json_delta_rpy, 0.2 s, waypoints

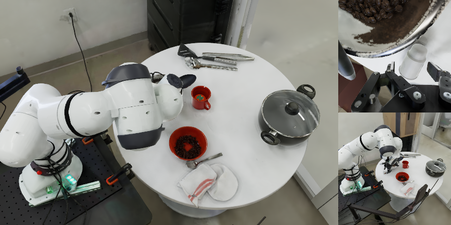R 389 90 34, -31 29 -91, -11 -96 -26, 68. Camera 48 -615 1272, 32 45 -83, 82 -57 0

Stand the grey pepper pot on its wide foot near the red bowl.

{"arm": {"position": {"x": 1.8, "y": -1.8, "z": -6.0}, "rotation": {"roll": -2.1, "pitch": 0.3, "yaw": 0.1}, "grip": 0.77}}
